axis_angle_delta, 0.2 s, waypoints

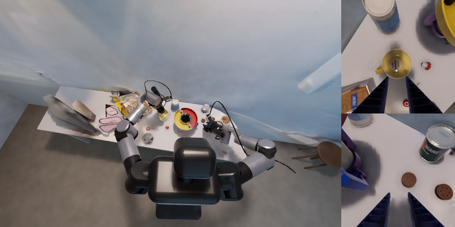R 435 -226 70, 59 34 -73, 51 -86 0, 33. L 513 146 168, 14 -25 -96, -87 -50 0, 33. Camera -1 53 1270, 40 2 -92, 2 -100 -1

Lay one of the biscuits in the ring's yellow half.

right position: 2.2 -1.7 -2.3; rotation: 0.41 -0.91 -0.04 2.3; gripper: 3.4
left position: 0.0 0.0 0.0; rotation: -0.07 -0.01 1.00 0.8; gripper: 3.4
